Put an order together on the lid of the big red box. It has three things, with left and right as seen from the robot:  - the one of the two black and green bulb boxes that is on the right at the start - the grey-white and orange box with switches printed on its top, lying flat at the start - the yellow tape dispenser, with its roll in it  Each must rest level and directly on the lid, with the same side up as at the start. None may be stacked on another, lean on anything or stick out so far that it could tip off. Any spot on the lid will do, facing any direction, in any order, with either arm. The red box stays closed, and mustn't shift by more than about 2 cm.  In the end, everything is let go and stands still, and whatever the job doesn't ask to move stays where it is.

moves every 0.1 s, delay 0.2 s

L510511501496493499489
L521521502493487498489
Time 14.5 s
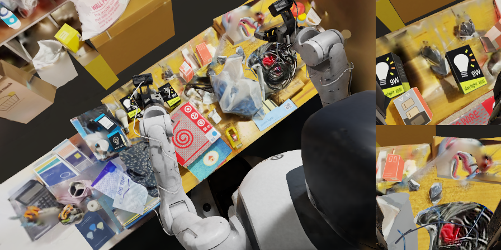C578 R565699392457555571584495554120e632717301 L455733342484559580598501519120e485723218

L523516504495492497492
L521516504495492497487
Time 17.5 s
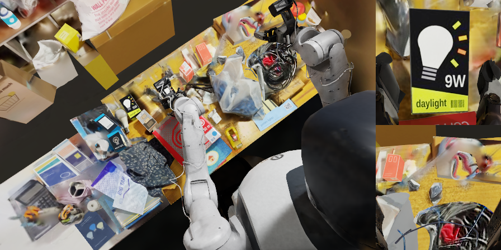C578 R565699392457555571584495554120e632717301 L468774348464575555583499555088e504723233

L501499500500500500460
L500500500500500500470
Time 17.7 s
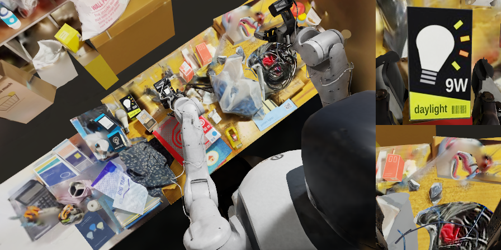C578 R565699392457555571584495554120e632717301 L468775348464575555583499555061e504723234

L500500500500500500470
L500500500500500500470
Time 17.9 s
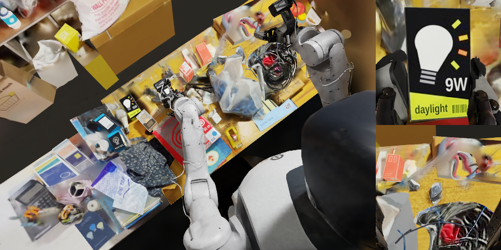C578 R565699392457555571584495554120e632717301 L468775348464575555583499555061e504723234

L500486500
L500473500
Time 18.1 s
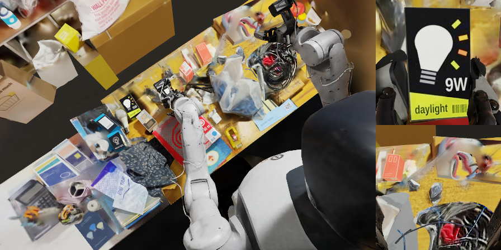C578 R565699392457555571584495554120e632717301 L468775348464575555583499555061e504723234

L500462501
L500458501
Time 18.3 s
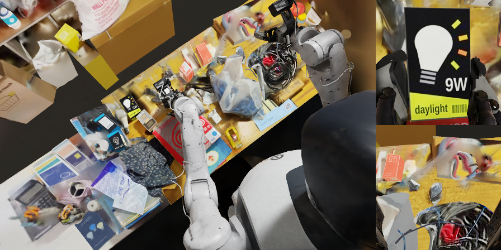C578 R565699392457555571584495554120e632717301 L469770347465576555583498556061e503722234

L503458493
L506459484
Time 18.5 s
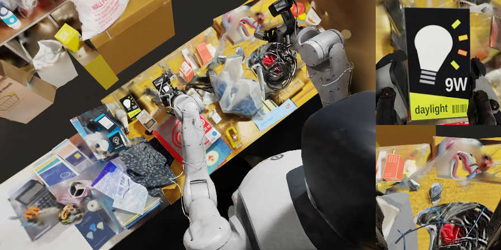C578 R565699392457555571584495554120e632717301 L469763347465576554583498556061e502722234

L505478488
L502493496
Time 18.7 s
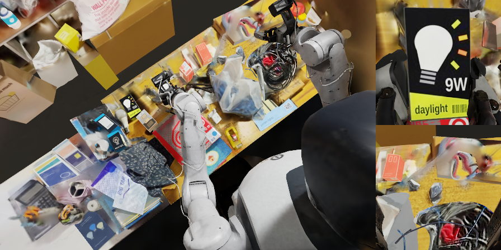C578 R565699392457555571584495554120e632717301 L470754344465576555583498556061e502723233

hold
hold
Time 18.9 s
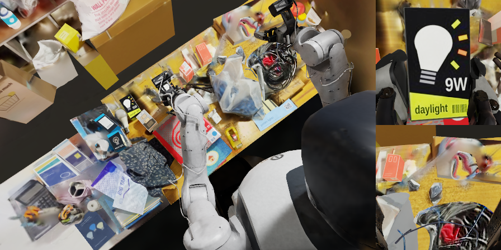C578 R565699392457555571584495554120e632717301 L470752343465575555583498556061e501723232

hold
hold
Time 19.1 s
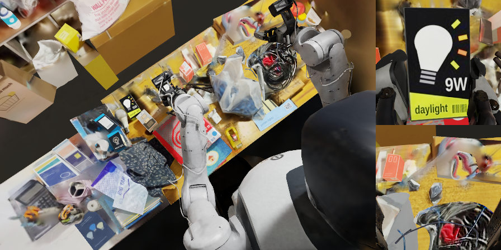C578 R565699392457555571584495554120e632717301 L470752343465575555583498555060e501723230

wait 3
L506500486
L511501473
L512503474
L512502473500501500490
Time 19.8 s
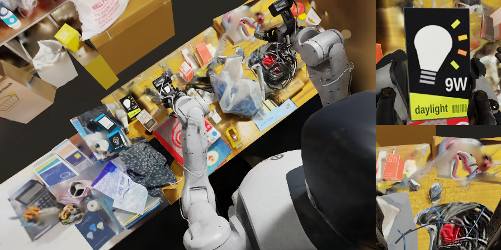C578 R565699392457555571584495554120e632717301 L472752338464575555583499556060e502724227

L513501469
L512503472
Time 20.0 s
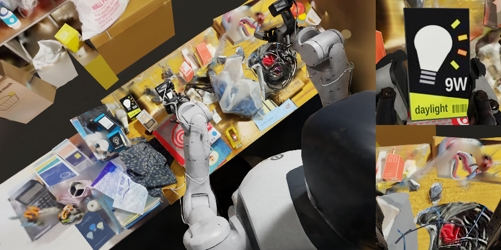C578 R565699392457555571584495554120e632717301 L475752333464575556583499555060e503726221

L512503473499501499490
L512502472e514502472
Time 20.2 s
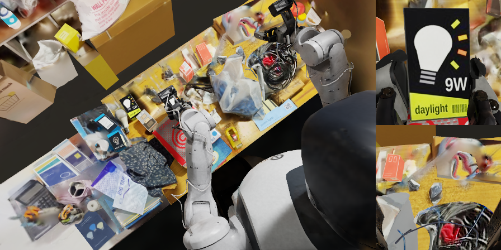C578 R565699392457555571584495554120e632717301 L477753327465575556584499555060e504727216

L511502473500501500490e517501472
L507502485
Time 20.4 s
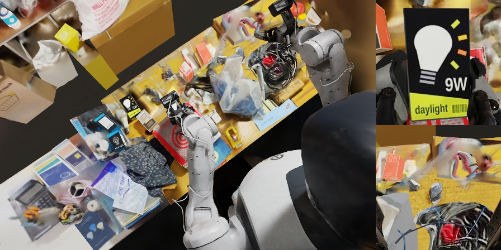C578 R565699392457555571584495554120e632717301 L479753321465576555584499554060e507727210

L504506490
L504508491
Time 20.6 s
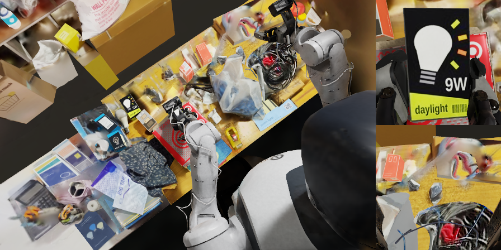C578 R565699392457555571584495554120e632717301 L481754317466576555584499554060e509727206

L505510489
L504508492
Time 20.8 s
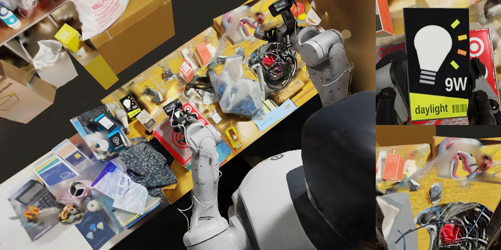C578 R565699392457555571584495554120e632717301 L482755316465575556584499554060e510727204

L503506494e509499491
L503505495e510499492
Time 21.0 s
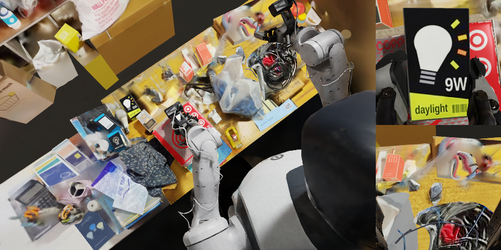C578 R565699392457555571584495554120e632717301 L483757314465576556584499554060e511727201

L501503496
L499504499
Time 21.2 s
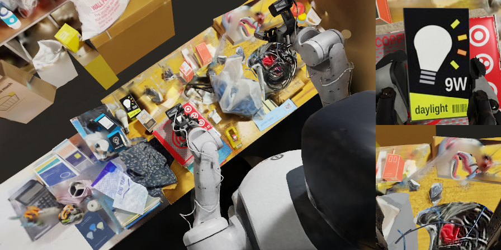C578 R565699392457555571584495554120e632717301 L484758313466576556584499554060e512726200

L499506501
L500508500
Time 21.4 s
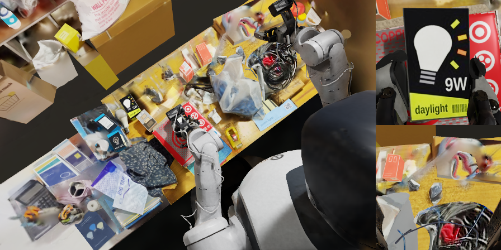C578 R565699392457555571584495554120e632717301 L484758312465575556584499554060e513726199

L500506499
L499503500500500500521
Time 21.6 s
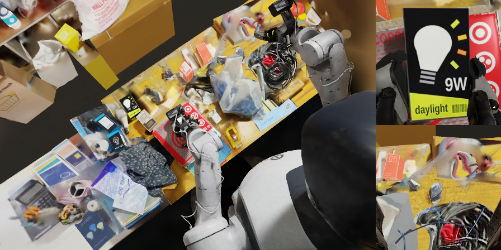C578 R565699392457555571584495554120e632717301 L484760312466575556584499554060e513726199

L499501500500500500521
L499500500500500500517
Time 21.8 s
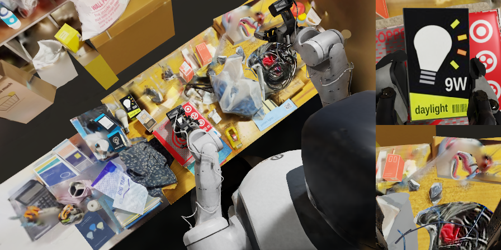C578 R565699392457555571584495554120e632717301 L484760312466575556584499554063e513726199

hold
hold
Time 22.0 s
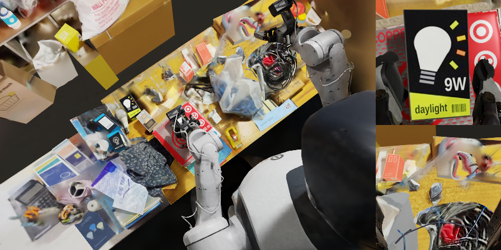C578 R565699392457555571584495554120e632717301 L484760312466575556584499554079e513726199

hold
hold
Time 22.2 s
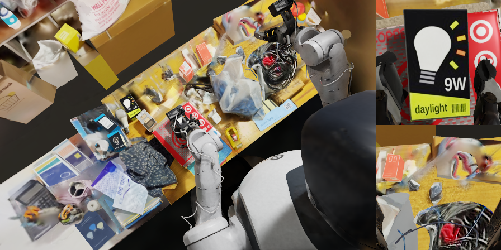C578 R565699392457555571584495554120e632717301 L483760312466575556584499554080e513726199

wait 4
L501479498
L502458495
L487463501500498499500
L473480505499496498500
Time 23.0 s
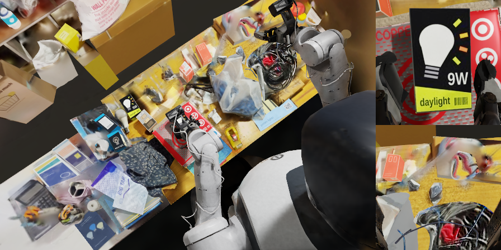C578 R565699392457555571584495554120e632717301 L484753310465576555584500554080e512726200

L469489505499496499500e504501520
L469497505498496499500e507500519
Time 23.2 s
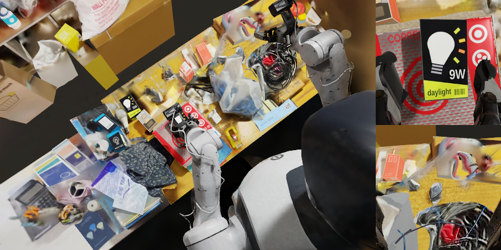C578 R565699392457555571584495554120e632717301 L479749311466578553583498556080e511727204

L467503504497494497500
L465504504497494497500
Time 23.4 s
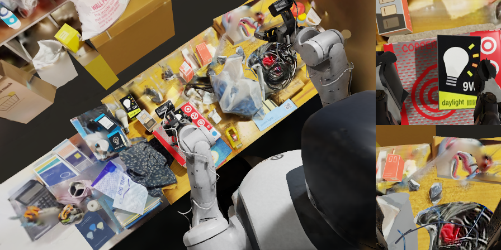C578 R565699392457555571584495554120e632717301 L473748312465578551582499558080e511727208

L465503505498495498500
L463504505498495498500e495498522
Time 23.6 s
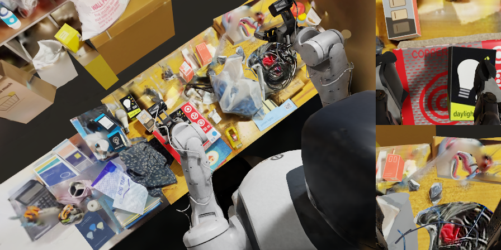C578 R565699392457555571584495554120e632717301 L466749312465580548579498561080e510727211

L465504504497495498500e496498523
L469511505498495497500
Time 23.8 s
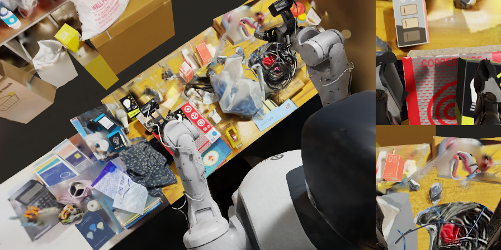C578 R565699392457555571584495554120e632717301 L458750313464581546577498563080e508727216

L471516506498496498500
L473517504498496499500
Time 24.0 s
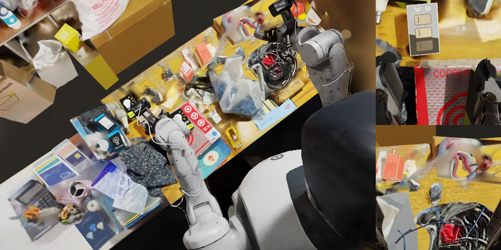C578 R565699392457555571584495554120e632717301 L452752314465583543575497566080e507726219

L484510503
L492512502e505499506
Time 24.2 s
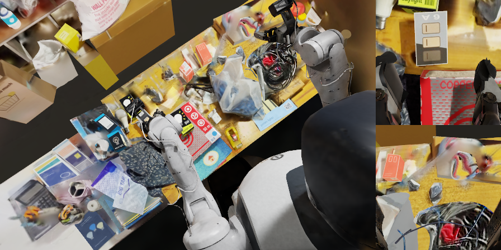C578 R565699392457555571584495554120e632717301 L446756315465584541573498568080e505726221

L496515502e508500504
L499516502
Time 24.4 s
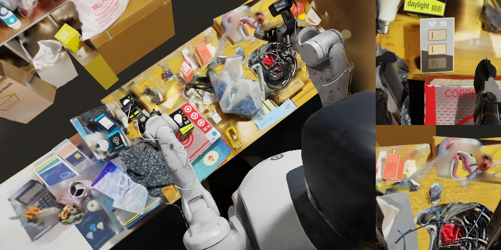C578 R565699392457555571584495554120e632717301 L444758315464584541573498568080e505726222

L499514501
L500512501
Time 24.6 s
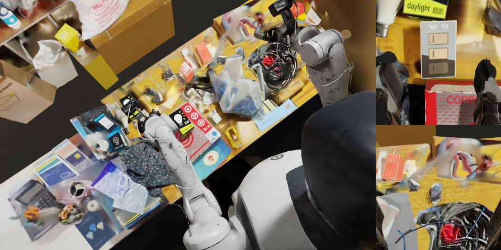C578 R565699392457555571584495554120e632717301 L444761316464584541573498568080e506726223

L500510500
L500509500
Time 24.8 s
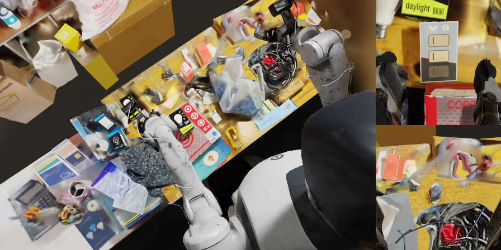C578 R565699392457555571584495554120e632717301 L443763316464584541573498568080e506726223

L499508500
L499508501
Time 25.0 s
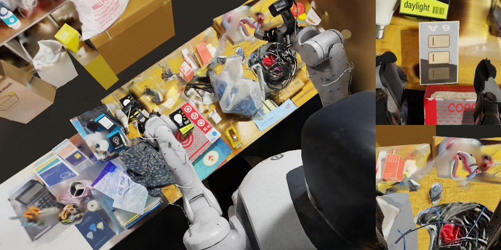C578 R565699392457555571584495554120e632717301 L443764316464584541573498568080e506726223

L499507501
L500504500
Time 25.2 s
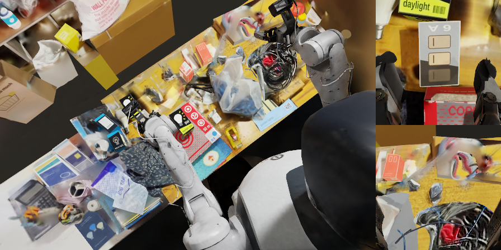C578 R565699392457555571584495554120e632717301 L443766316464584541573498568080e506726222

hold
hold
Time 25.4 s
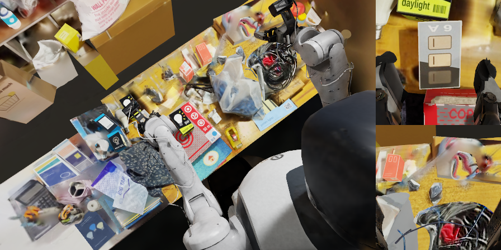C578 R565699392457555571584495554120e632717301 L443767316464584541573498569080e506726222

hold
L498513503
L496525505
L497525503
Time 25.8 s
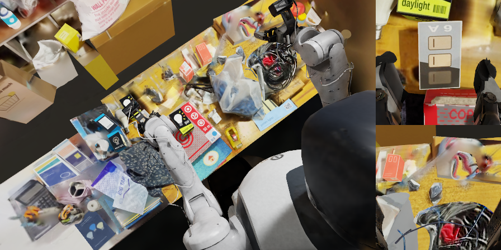C578 R565699392457555571584495554120e632717301 L442769317464584541573498568080e506726223

L498518502
L499508502499500499460
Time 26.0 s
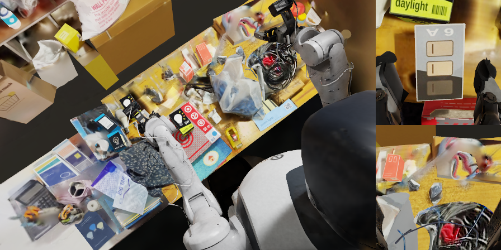C578 R565699392457555571584495554120e632717301 L442774317464584541573498568080e506726223

L500502501499500499460
L500499502500500500463
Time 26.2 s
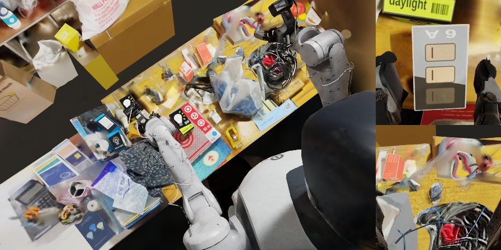C578 R565699392457555571584495554120e632717301 L441777317465584540573498568067e505726223

L500500500500500500479
L500500500500500500479
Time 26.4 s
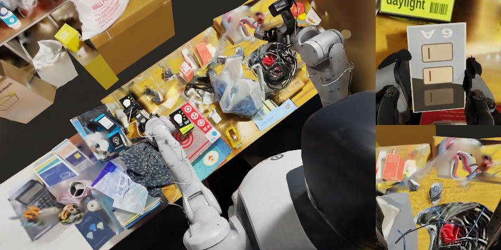C578 R565699392457555571584495554120e632717301 L441776318465585540573498568052e505726224

L500499500500500500479
L500484500
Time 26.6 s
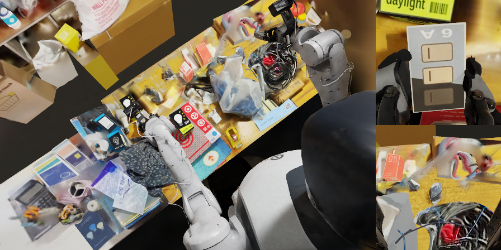C578 R565699392457555571584495554120e632717301 L441776318465585540573498568052e505726224

L501469499
L501457500501502501490
L502452500501504501490
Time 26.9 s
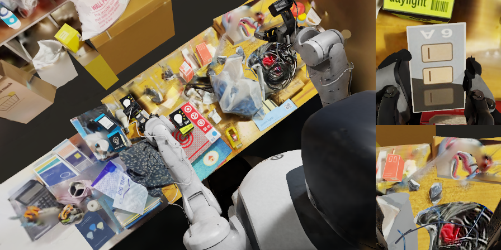C578 R565699392457555571584495554120e632717301 L442771316466585539573498569052e505725224

L507458496501509501490
L511466493501514502490
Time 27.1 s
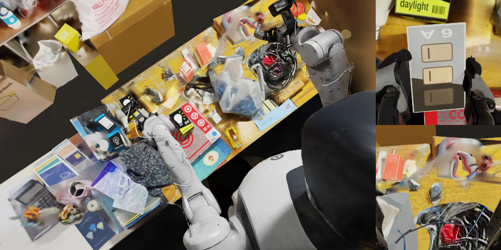C578 R565699392457555571584495554120e632717301 L443763316467585540574497567052e504725224

L508483493500509501490
L502494497
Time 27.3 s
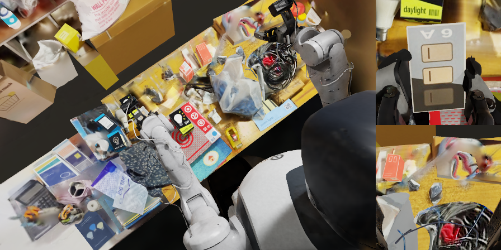C578 R565699392457555571584495554120e632717301 L446755315471585544581498559052e503726222

hold
hold
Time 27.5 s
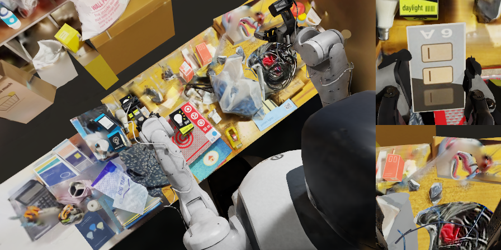C578 R565699392457555571584495554120e632717301 L446754314471585545582498557052e503726221

hold
L511499490
L522499480500502500490
L526500477
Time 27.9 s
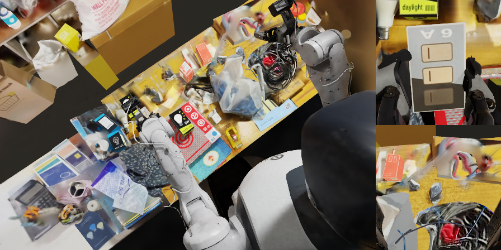C578 R565699392457555571584495554120e632717301 L447753313471584545582498557052e504726219

L526500476500502500490
L527499475
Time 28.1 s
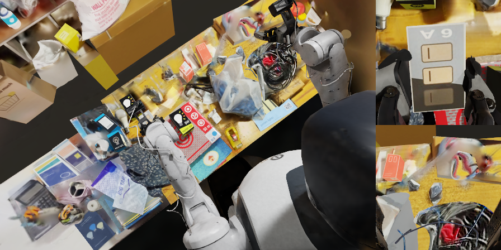C578 R565699392457555571584495554120e632717301 L452753308472585545583498555052e507727214

L525499476500502500490
L526499477
